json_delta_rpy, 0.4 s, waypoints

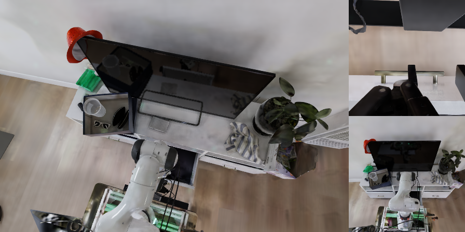R 162 -12 -204, -36 -1 -93, -4 100 0, 41. Camera 253 -111 1329, 30 8 -95, 27 -96 0

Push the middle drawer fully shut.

{"arm": {"position": {"x": 7.8, "y": -2.1, "z": -42.7}, "rotation": {"roll": -0.6, "pitch": -0.1, "yaw": -0.4}, "grip": 0.47}}
